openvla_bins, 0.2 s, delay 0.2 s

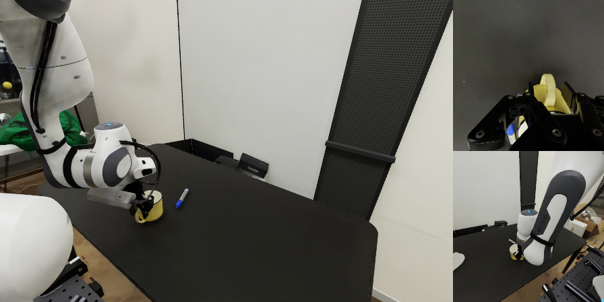R -305 219 780, 1 84 54, -96 -15 25, 47. Camera 603, 3 -90 -43

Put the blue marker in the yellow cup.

139 97 131 126 126 127 174
